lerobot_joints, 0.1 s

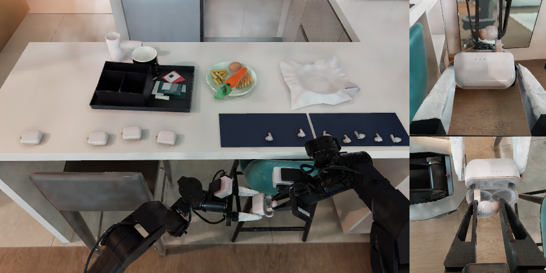R joints 9 118 -97 63 37 -73, 329 -178 63, 1 61 -79, 100 -7 -3, 23. L joints -40 151 -77 -80 -52 -10, 339 -133 35, -6 -100 5, -100 6 1, 60. Camera 1 2 749, 62 1 -79, 4 -100 1
{"right_j1.pos": 9.1, "right_j2.pos": 117.8, "right_j3.pos": -96.7, "right_j4.pos": 62.9, "right_j5.pos": 37.3, "right_j6.pos": -73.5, "right_grip.pos": 23, "left_j1.pos": -39.7, "left_j2.pos": 150.6, "left_j3.pos": -76.8, "left_j4.pos": -80.1, "left_j5.pos": -52.5, "left_j6.pos": -10.1, "left_grip.pos": 59}

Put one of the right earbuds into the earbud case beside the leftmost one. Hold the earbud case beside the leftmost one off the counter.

{"right_j1.pos": 9.3, "right_j2.pos": 117.3, "right_j3.pos": -95.7, "right_j4.pos": 62.0, "right_j5.pos": 37.1, "right_j6.pos": -72.9, "right_grip.pos": 0, "left_j1.pos": -39.7, "left_j2.pos": 150.7, "left_j3.pos": -76.3, "left_j4.pos": -80.6, "left_j5.pos": -52.1, "left_j6.pos": -10.0, "left_grip.pos": 19}
